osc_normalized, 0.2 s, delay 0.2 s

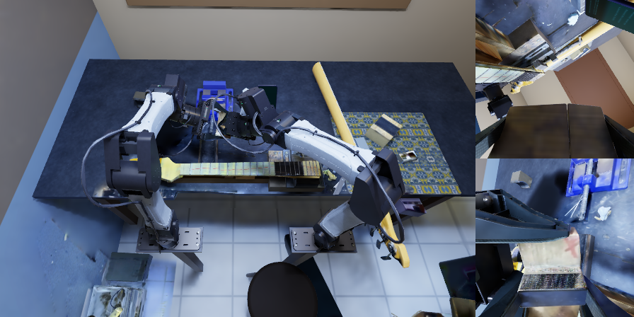R 304 66 216, 45 61 -65, 17 -78 -60, 44. L 317 78 208, 2 -89 -45, 86 -21 47, 79. Camera -178 38 873, 49 -1 -87, 0 -100 1

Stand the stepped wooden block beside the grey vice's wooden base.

[-0.002, -0.023, -0.025, -0.041, 0.023, -0.004, 0.48, 0.001, 0.044, 0.022, -0.001, -0.001, 0.008, -0.99]
